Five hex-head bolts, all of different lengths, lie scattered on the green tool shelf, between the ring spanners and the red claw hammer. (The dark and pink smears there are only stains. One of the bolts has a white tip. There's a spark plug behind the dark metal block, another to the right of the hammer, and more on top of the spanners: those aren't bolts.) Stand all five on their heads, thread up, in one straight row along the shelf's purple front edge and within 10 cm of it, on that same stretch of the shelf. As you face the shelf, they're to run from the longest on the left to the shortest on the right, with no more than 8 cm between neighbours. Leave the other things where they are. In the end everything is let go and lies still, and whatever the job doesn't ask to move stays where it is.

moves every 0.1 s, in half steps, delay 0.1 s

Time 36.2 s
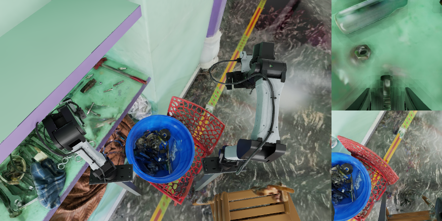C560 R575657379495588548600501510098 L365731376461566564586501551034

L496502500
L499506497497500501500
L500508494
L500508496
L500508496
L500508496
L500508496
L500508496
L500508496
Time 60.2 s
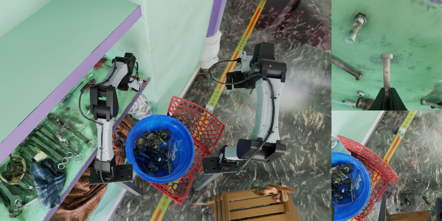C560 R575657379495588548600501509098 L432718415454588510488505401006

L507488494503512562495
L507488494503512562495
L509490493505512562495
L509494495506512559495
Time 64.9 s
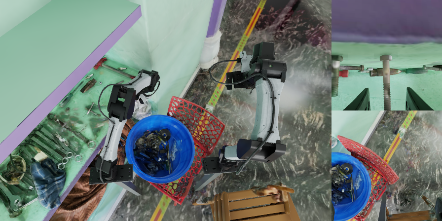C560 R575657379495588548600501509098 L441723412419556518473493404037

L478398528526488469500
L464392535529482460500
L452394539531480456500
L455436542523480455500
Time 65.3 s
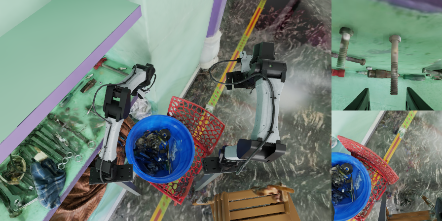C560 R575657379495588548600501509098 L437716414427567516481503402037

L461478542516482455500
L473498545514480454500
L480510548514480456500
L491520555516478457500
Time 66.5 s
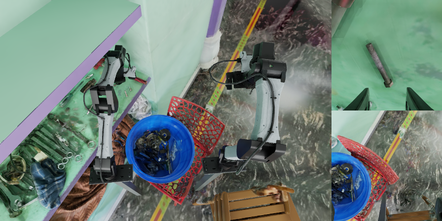C560 R575657379495588548600501509098 L423719431475596514521520404037

L495504511505492493500
L497510503502494496500
L495514502501494498500
L493514501501494498500
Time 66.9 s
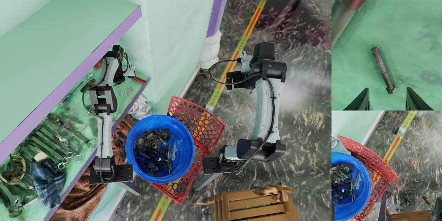C560 R575657379495588548600501509098 L423720432480597515524520405037

L491508501499496502500
L494502500
L493500501
L493498501
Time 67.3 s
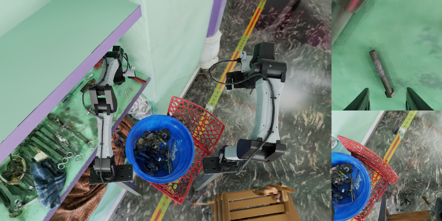C560 R575657379495588548600501509098 L423722432481597515524519405037

L493498501
L493498501
L493498501
L493498501
L493498501
L493498501
L493498501
L493498501
L493498501
L493498501
L493498501
L493498501
L493498501
L495496502
L495496502
L495496502
L495496502
L495496502
L495496502
L495496502
L495496502
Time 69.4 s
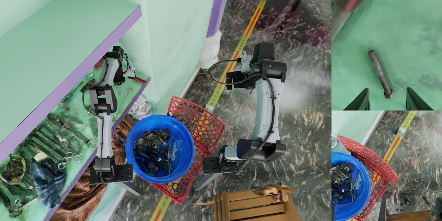C560 R575657379495588548600501509098 L423722432480597514525519405037

L497496503
L497496503
L498496504
L498496504
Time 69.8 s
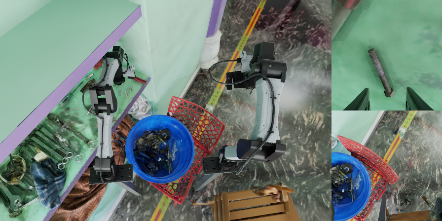C560 R575657379495588548600501509098 L423722432480597514525519405037

L492510510502502501500
L486524514
L488524514
L491522518503504499500
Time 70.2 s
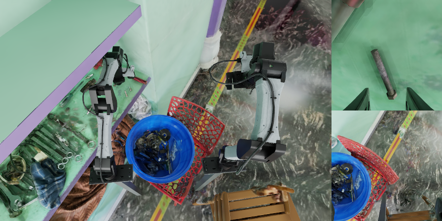C560 R575657379495588548600501509098 L421724433479597515526520405037

L496512526507506499500
L499504530510506497500
L499502523507504499500
L499506519505504498500
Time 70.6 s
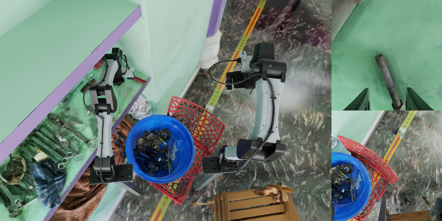C560 R575657379495588548600501509098 L420727435479596516526521406037

L502510512503504499500
L503510503500504500500
L503510497497504501500
L505514493495504502500
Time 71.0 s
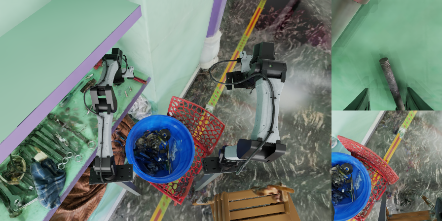C560 R575657379495588548600501509098 L420728436479596517526522406037

L505514493
L505514493
L507512494
L507512494
L507512494
L507512494
L507510494
L507510494
L507510494
L507512494
L507512494
L507510494
L507510494
L507510494
L507512494
L507512494
L507510494
L507512494
L507512494
L507510494
L507512494
L507510494
L507510494
L507512494
L507510494
L506520490494504500492
L507532488491504501492
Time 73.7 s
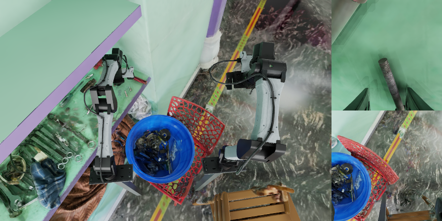C560 R575657379495588548600501509098 L420728436479596516526522406036

L507530488491504501486
L506526490494504500490
L506526490494504500495
L506524490494504500500
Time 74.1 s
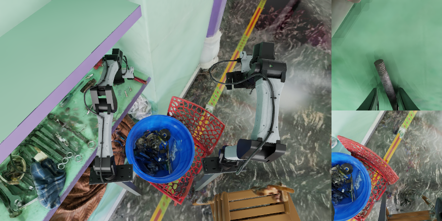C560 R575657379495588548600501509098 L420729436479597515526521406021

L506524490494504500500
L506524490494504500500
L506524490494504500479
L506524490494504500479
L506522490494504500493
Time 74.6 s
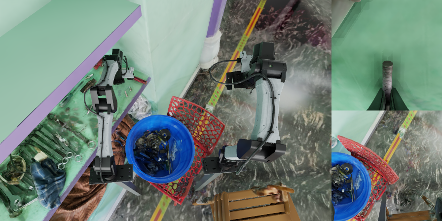C560 R575657379495588548600501509098 L419729436478596516526521406007

L506520490494504500494
L506520490494504500494
L509494495499502497494
L511466500505500498494
L516450493514490493494
L520436489523480486494
L524430479529470482494
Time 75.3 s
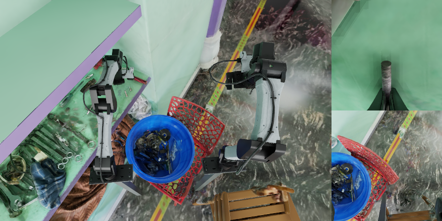C560 R575657379495588548600501509098 L419729435478596517528523407007

L527424481534464479494
L525424480537460478494
L521426480539458479494
L513432479540458482494
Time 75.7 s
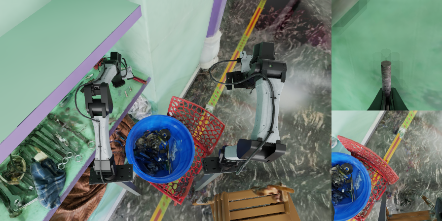C560 R575657379495588548600501509098 L420725429481594528549534420007

L511434479538460485494
L511438479540460486494
L514438477542462487494
L514440476542462487494
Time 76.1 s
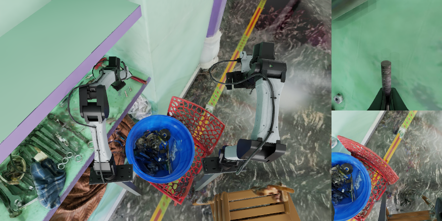C560 R575657379495588548600501509098 L420723425481590540564542436007

L510440476542462487494
L507442477544462488494
L506444474546464488494
L507446473546464488494
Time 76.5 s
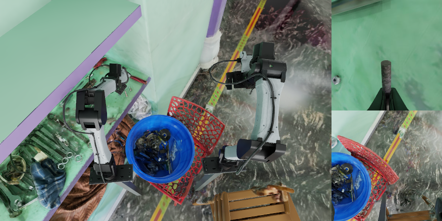C560 R575657379495588548600501509098 L421721420477581554577549458007

L505448472546466488494
L502450473547466487494
L501452472547466487494
L503456471547468487494
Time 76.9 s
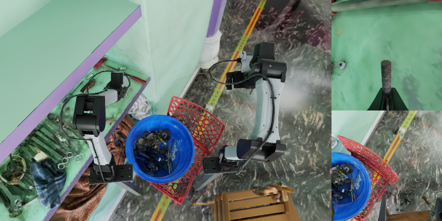C560 R575657379495588548600501509098 L421720414472569566584551483007

L503456471548468487494
L505472467547466487494
L504486465544466488494
L504488463544466488494
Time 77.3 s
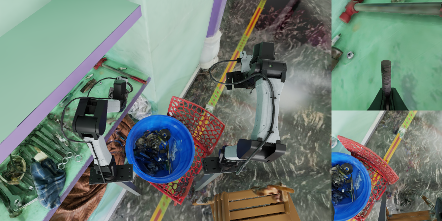C560 R575657379495588548600501509098 L423720409465554576588546508007

L502494464542466487494
L503502462538464487494
L503508460536464487494
L507504462538464487494
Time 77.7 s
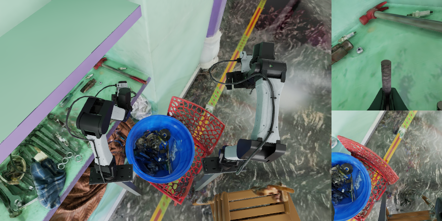C560 R575657379495588548600501509098 L425721404456538582588535531007

L506504464539464488494
L508500469539464488494
L509498473538464487494
L512496477535466488494
